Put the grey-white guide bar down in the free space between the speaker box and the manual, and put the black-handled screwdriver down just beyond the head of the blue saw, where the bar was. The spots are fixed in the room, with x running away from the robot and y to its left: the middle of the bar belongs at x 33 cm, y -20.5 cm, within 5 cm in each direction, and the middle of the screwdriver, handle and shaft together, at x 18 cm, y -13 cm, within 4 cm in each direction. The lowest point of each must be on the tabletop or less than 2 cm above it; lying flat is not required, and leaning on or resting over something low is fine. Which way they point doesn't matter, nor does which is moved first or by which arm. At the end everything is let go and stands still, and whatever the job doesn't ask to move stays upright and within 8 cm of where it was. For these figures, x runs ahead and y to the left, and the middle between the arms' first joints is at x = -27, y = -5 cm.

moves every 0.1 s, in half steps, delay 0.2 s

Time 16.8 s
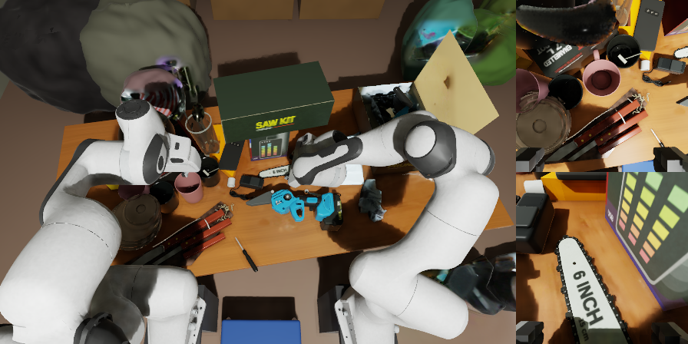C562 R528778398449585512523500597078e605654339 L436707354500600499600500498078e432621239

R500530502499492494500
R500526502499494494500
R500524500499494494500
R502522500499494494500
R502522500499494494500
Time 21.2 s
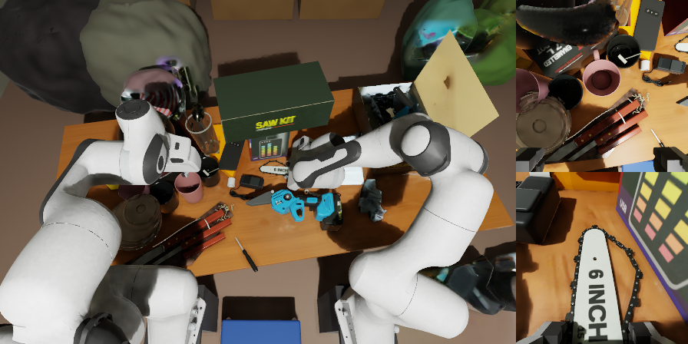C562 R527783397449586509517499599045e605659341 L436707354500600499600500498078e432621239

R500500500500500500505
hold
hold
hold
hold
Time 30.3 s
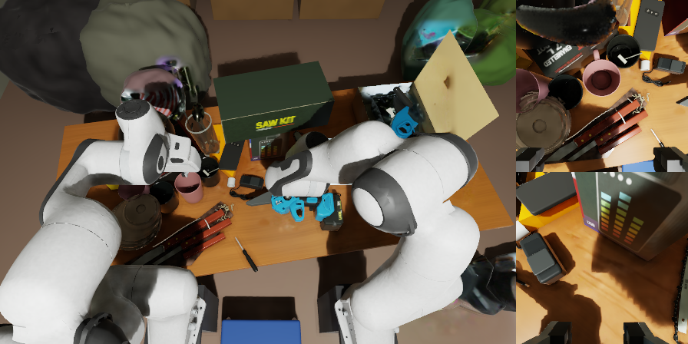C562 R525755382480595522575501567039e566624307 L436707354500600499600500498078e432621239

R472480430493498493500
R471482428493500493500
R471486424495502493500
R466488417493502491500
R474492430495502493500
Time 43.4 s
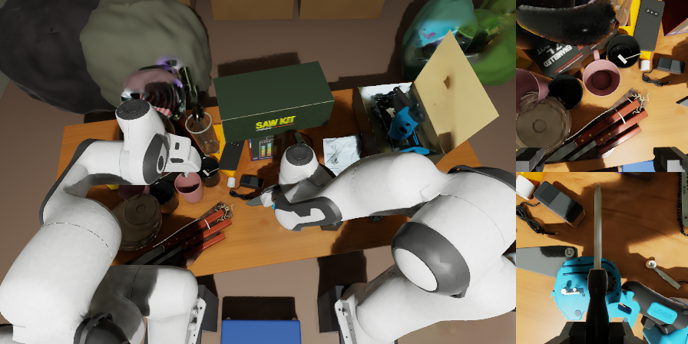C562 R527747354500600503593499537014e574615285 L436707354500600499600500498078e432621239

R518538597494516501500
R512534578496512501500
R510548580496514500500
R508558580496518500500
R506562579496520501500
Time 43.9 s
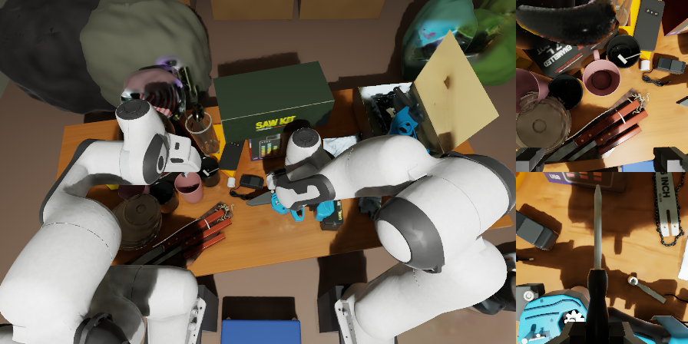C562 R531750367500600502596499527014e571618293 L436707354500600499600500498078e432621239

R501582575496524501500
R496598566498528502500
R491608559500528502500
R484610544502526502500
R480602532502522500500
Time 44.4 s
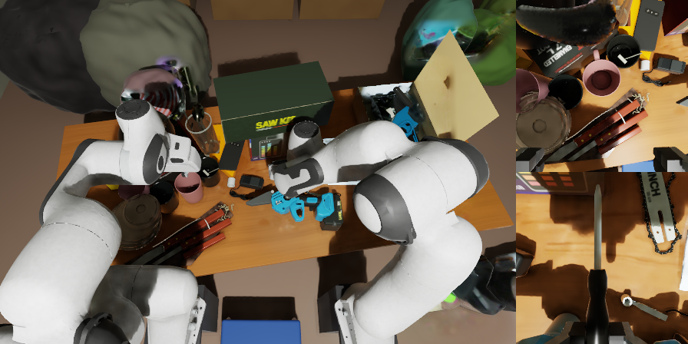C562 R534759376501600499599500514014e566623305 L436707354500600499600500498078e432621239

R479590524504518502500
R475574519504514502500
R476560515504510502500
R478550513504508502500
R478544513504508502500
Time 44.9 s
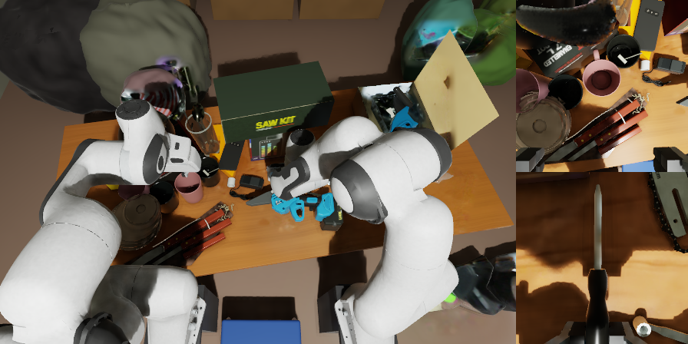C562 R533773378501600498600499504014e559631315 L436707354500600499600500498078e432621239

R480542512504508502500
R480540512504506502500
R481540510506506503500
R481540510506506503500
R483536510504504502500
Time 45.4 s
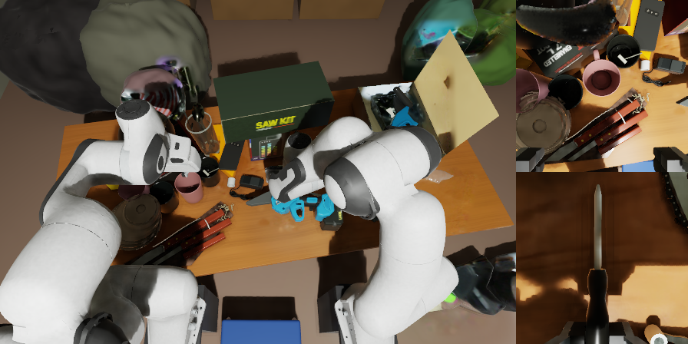C562 R532777378501600498600499501014e557634318 L436707354500600499600500498078e432621239

R483530510
R484526512504504502500
R486522512506504503500
R486522512506504503500
R487522510
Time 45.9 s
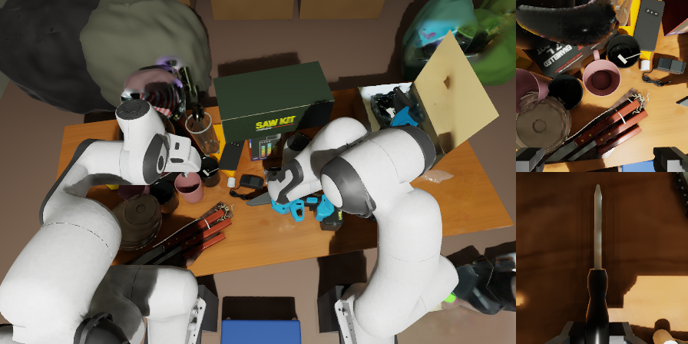C562 R531779378501600498600499500014e556635320 L436707354500600499600500498078e432621239

R489520509
R493516505
R497508506
hold
R502496502
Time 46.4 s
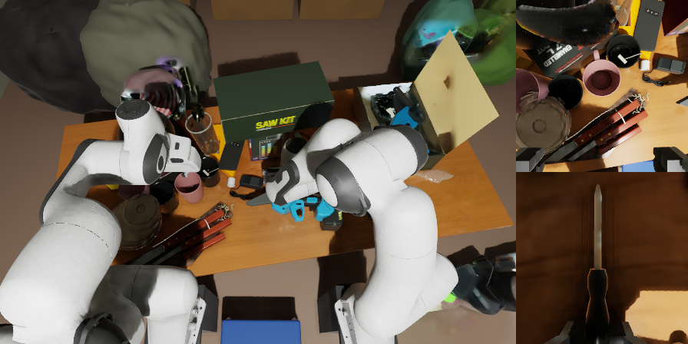C562 R529782379500600500600500498014e554637321 L436707354500600499600500498078e432621239

R502494500
R504494499
R504496499
R504496499
R504496499
R504496499
R504496499
R504496499
R502496498
R502496496
R502496496
R502496496
R502498496
hold
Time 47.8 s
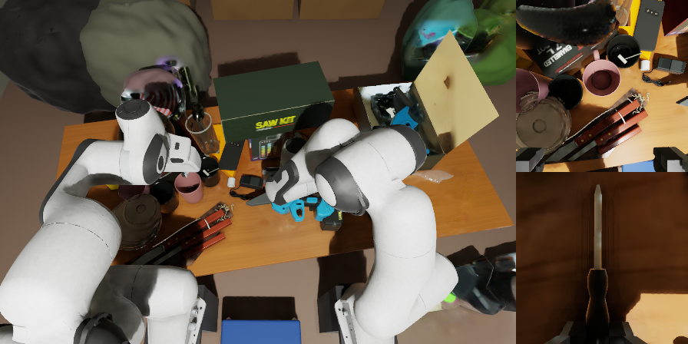C562 R529782380500600500600500498014e554638322 L436707354500600499600500498078e432621239

hold
hold
hold
hold
R500500500498500500524
R500500500498500500524
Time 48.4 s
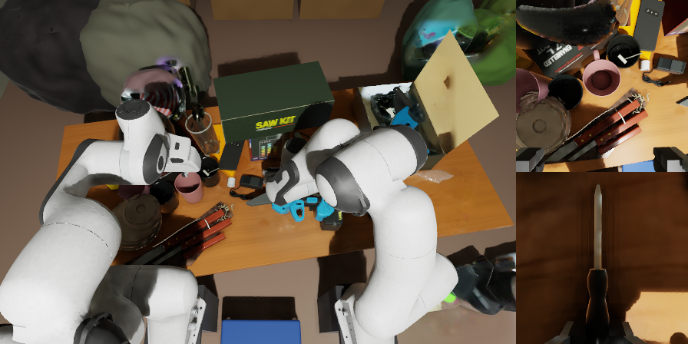C562 R529782379500600500600500498014e554637321 L436707354500600499600500498078e432621239

R500500500498500500515
hold
hold
hold
hold
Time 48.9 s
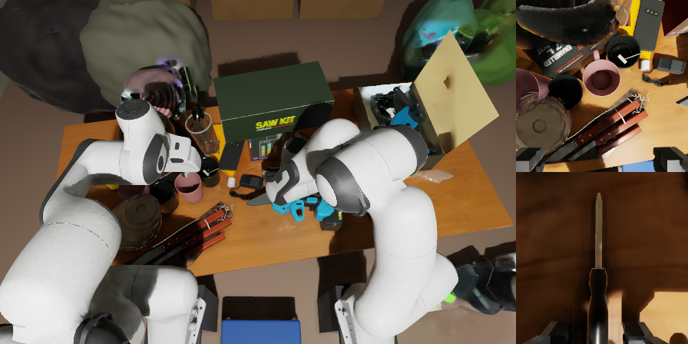C562 R529782379500600500600500498036e554637321 L436707354500600499600500498078e432621239

hold
R498472504500500500505
R498446504500500500505
R500408502
R504378497
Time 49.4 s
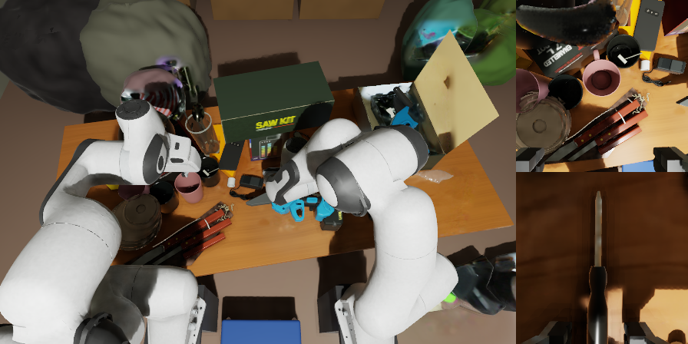C562 R529781379500600499600500498039e555636320 L436707354500600499600500498078e432621239

R512360483
R520352468
R520394466
R516438470
R509478477
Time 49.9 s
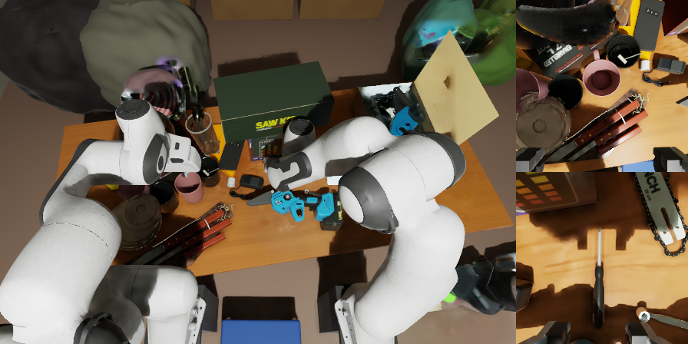C562 R530759380499600498600501499040e562626309 L436707354500600499600500498078e432621239

R504502484
R501510490
R499508496
R498504502
R497502506
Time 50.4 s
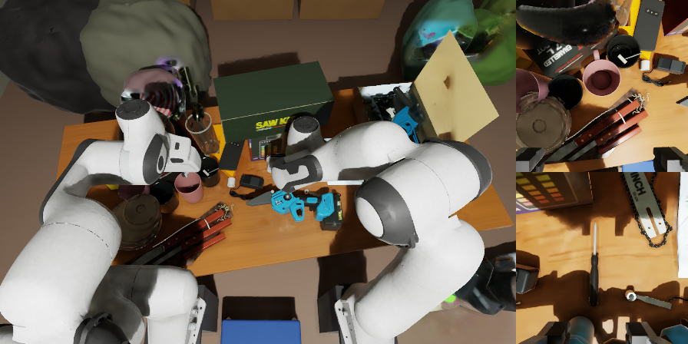C562 R532754376499600498600501499040e566621302 L436707354500600499600500498078e432621239

R499502508
R499502506
R499502506
R498502504
R500504502
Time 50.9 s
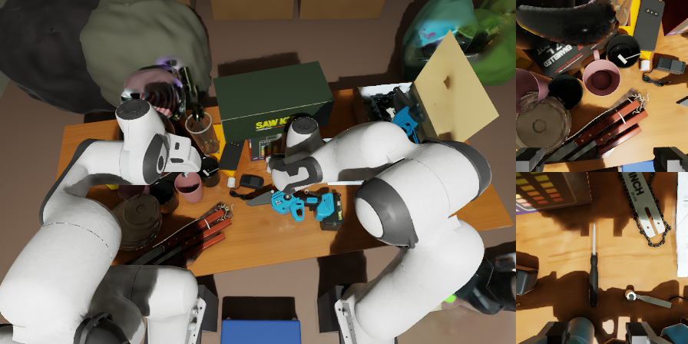C562 R532754376500600499600500498040e566621302 L436707354500600499600500498078e432621239

hold
hold
hold
hold
hold
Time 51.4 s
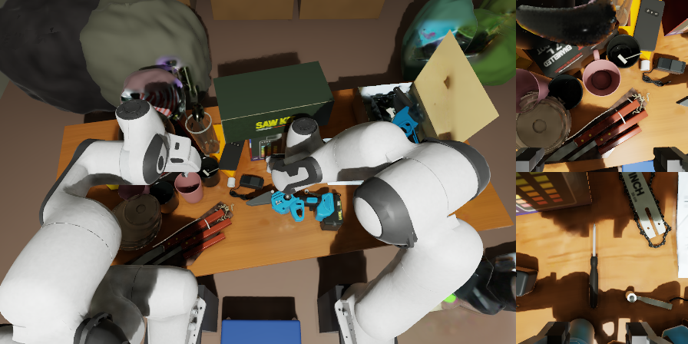C562 R532754377500600500600500498040e566622302 L436707354500600499600500498078e432621239

hold
hold
hold
hold
hold
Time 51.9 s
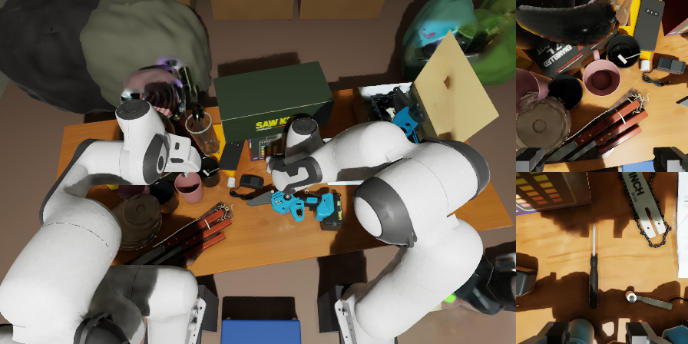C562 R532754377500600499600500498040e566622302 L436707354500600499600500498078e432621239

hold
hold
hold
hold
hold
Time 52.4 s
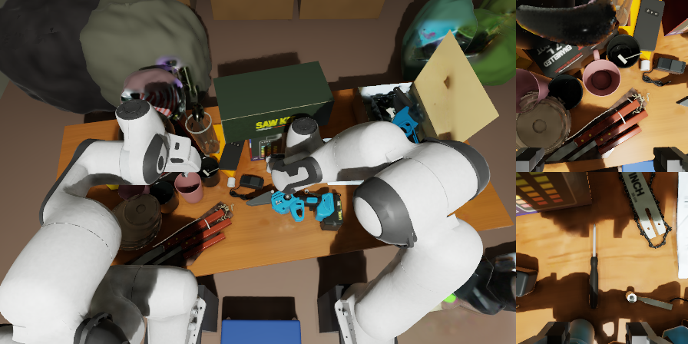C562 R532754377500600500600500498040e566622302 L436707354500600499600500498078e432621239

hold
hold
hold
hold
hold
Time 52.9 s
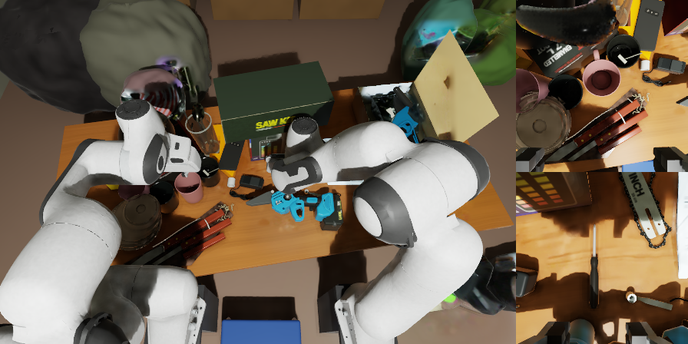C562 R532754377500600500600500498040e566622302 L436707354500600499600500498078e432621239

done
